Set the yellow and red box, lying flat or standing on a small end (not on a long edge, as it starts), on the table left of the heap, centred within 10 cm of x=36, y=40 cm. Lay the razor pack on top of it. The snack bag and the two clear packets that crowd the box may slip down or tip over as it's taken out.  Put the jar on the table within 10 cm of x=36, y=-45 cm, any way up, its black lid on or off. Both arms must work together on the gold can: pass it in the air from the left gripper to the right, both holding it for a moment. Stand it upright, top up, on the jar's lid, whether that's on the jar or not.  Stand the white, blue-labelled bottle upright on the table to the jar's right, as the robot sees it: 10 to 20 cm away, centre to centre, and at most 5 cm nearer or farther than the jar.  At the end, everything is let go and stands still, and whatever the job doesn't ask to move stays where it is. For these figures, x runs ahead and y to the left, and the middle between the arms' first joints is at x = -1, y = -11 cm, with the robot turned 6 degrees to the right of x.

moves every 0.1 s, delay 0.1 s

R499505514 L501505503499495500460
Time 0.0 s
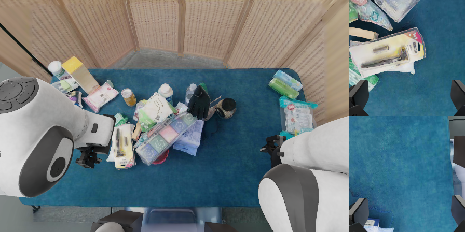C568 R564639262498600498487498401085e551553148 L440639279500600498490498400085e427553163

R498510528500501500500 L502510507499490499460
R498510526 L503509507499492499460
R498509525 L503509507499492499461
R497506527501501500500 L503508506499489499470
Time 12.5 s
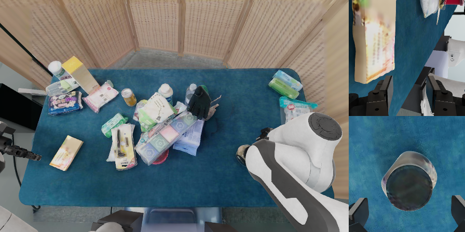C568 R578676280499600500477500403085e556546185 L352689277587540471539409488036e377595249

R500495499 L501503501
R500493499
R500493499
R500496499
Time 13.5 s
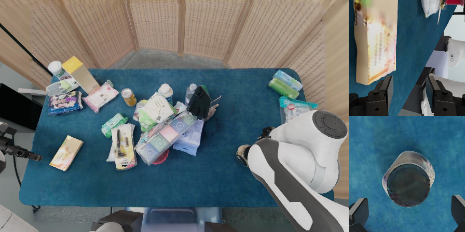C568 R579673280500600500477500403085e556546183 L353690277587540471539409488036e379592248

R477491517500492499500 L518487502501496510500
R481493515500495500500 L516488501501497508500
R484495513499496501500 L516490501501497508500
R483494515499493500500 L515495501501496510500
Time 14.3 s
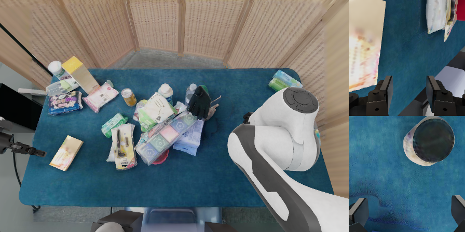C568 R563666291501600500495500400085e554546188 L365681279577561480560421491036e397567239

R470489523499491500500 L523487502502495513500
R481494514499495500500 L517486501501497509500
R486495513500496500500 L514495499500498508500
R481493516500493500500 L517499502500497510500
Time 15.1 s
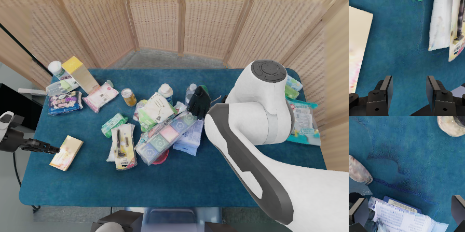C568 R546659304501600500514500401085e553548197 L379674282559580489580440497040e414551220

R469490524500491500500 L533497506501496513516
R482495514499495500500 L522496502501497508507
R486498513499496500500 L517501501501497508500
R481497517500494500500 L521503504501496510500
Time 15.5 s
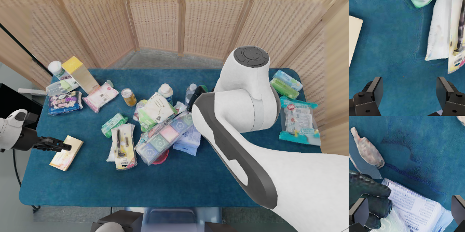C568 R537657311501600500523500403085e551549202 L389674284548587493588452501056e420548209

R469494524500492500500 L538500508501496513500
R481497515499495500500 L524500503501498508500
R485499514499495500481 L517502503501498508500
R480499517500493500481 L522503505501496510500
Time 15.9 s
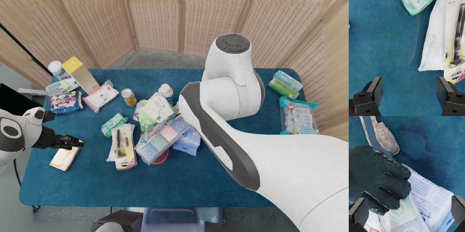C568 R528655318501600500532499405082e550551209 L399674286536593497593464505056e424546201

R469498523500492500484 L538502508501496513500
R481499515499496500493 L525501504501498508500
R485500514499496500500 L517501504501498508500
R480500518500494500500 L522502505501496510500
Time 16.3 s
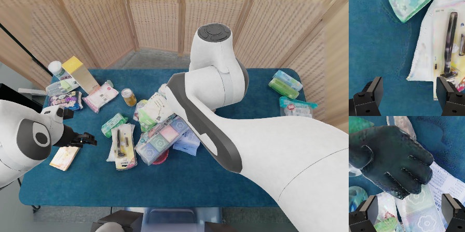C568 R519654325501600500540499408066e548554216 L410674289524597500597477509056e428546196

R469502524500493500500 L538502507501496513500
R481503515500496500500 L525501504501498508500
R484502515500496500500 L517501504501497508500
R479501517500494500500 L522501506501496510500
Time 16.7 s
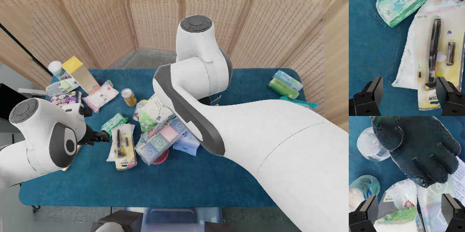C568 R510654332501600501547500412066e545559224 L422675291510599502598490514056e432546193

R469503523499493500500 L537502508501496513500
R481504515499496500500 L524500505501498508500
R485502515500496500500 L512501504500498506500
R481501516500495500500 L511501504500497506500
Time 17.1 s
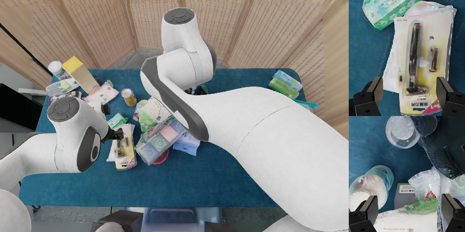C568 R501655339501600500554500416066e542564231 L432675293497600503598502518056e435546194

R475503519499495500500 L520501505501498507500
R481505516499496500500 L517500505501499506500
R492501509 L505501503500499503500
R493500506500498500500 L500501502
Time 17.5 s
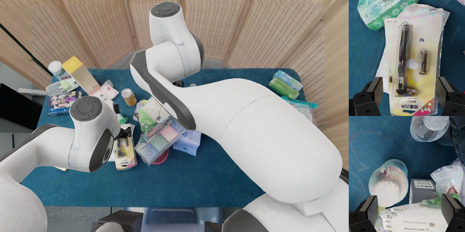C568 R493656345501600500558499419066e540570237 L439675294489599504597510521056e437546195

R491501506 L498500501
R490503508500498500500
R492502507500498500500
R494501506
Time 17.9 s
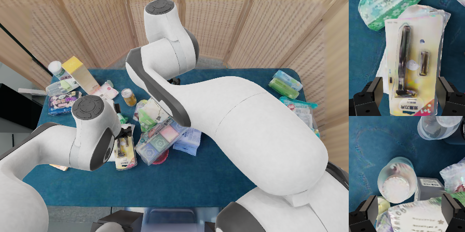C568 R490656347501600500561500420066e538572239 L439676295489599503597510521056e437546196

R494501505500498500500
R494502505
R493502505499498500500
R495501504
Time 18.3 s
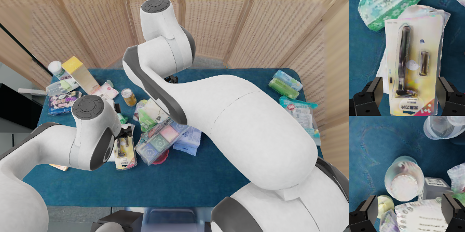C568 R488656349501600500562499422066e537575240 L439675295489599503597510521056e437546196

R498501502
hold
hold
hold
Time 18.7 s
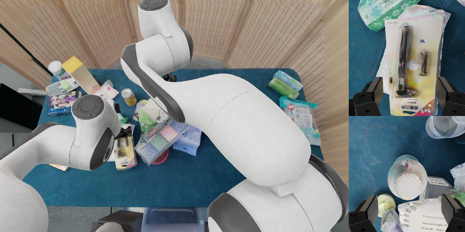C568 R487656349501600500563499422066e536576242 L439675295489599503597510521056e437546197

R501513501 L498513500502501501500
R501524502 L496525500505502501500
R501528503 L494536500507502501500
R500523503 L494535500506501501500
R500515501 L496525502504501501500
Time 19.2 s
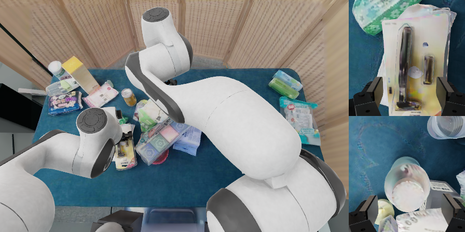C568 R488666350501600499563499422066e536578243 L436687294488599511598510519056e436547203

R500515501 L498518503
R500517501 L498513502502500500500
R500517502 L498513502
R499509501501500500460 L499513502
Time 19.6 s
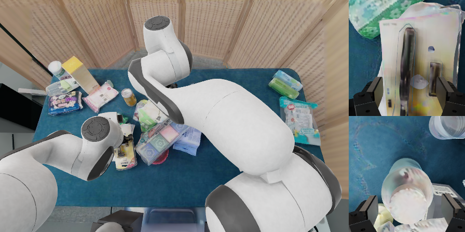C568 R488672350501600499563499422066e536579244 L435693295487598513598510518056e433547212

R499502501501500500460 L499513503
R499499500500500500460 L500507503500500500460
R500500500500500500460 L501503501500500500460
R500501500500501500460 L502499500500500500460
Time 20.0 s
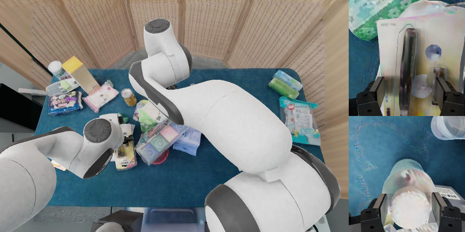C568 R488672350501600500563499422045e536579244 L435696296487598513598510518042e431548216

R500501500500501500460 L501500499500499500460
R500501500500500500460 L501501499500499500467
L501501499500500500470
R502492501 L500501499500500500470
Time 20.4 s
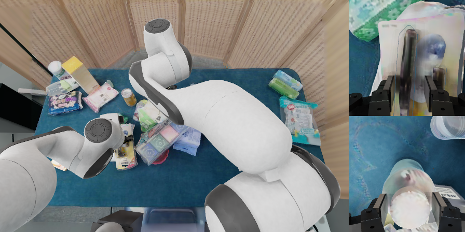C568 R488672350501600500563499422045e536579244 L435696296487598514598510518031e432548216

R505483501 L500501499500500500470
R505470501 L500492498
R502464500 L500483498
R499456500 L493471498
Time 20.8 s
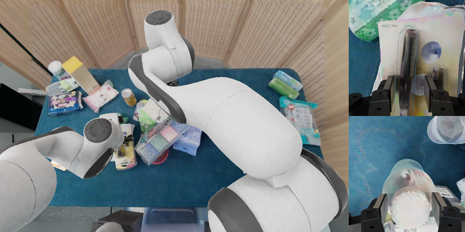C568 R489662350502600501563499422045e537577242 L435693296487598514598511518031e433548211

R499449500 L486467499
R499444499 L481469500
R498445499 L483472500
R498455500 L493485500
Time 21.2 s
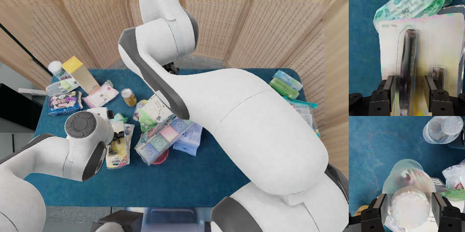C568 R489640350501600501563500422045e537574240 L428680296486598514598511518031e436546199

R499465501 L499496500
R499475501 L502503500
R498480501 L501502501
R498488501
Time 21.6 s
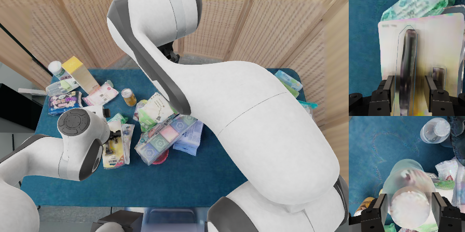C568 R489627350501600500563499422045e536575241 L428679296487598513598511518031e436546196

R499490501
R499491501
R499489501
R499490500
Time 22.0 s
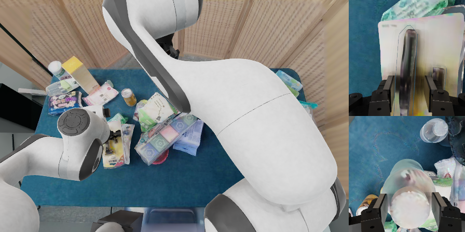C568 R489623350501600500563499422045e535577242 L428679296487598513598511518031e436546196

R500493501
R500493501
R500493501
R499493501
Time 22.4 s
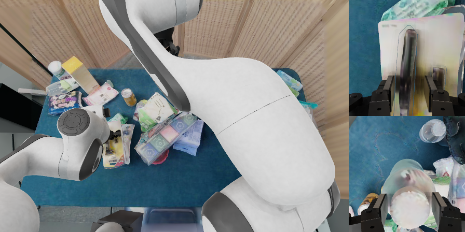C568 R489620350501600500563499422045e534578242 L428679296487598514598511518031e436546196

R499496501
R499498501
hold
hold
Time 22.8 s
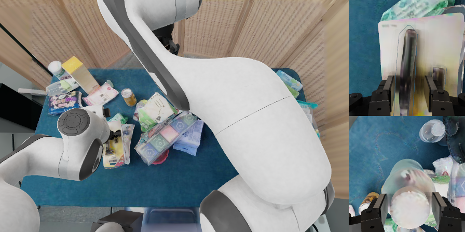C568 R489619350501600500563499422045e535576241 L428679296487598514598510518031e436546196

hold
R513500493500504500490 L486500498499504499490
R526500486500509500490 L471500497498508498490
R524500486500508501490 L473500498498506498490
R521500486500507501490 L476500499498506499490
R521503486500509501490 L476500499498509499490
